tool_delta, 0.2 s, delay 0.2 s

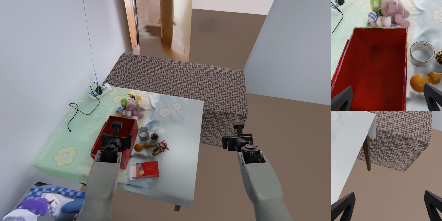R 349 742 423, 8 65 76, 99 -14 2, 89. L -240 745 428, -9 64 76, 99 16 -1, 89. Base. Camera 977, 0 78 63, 100 0 0

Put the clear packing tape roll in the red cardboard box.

R500500500 B520498488
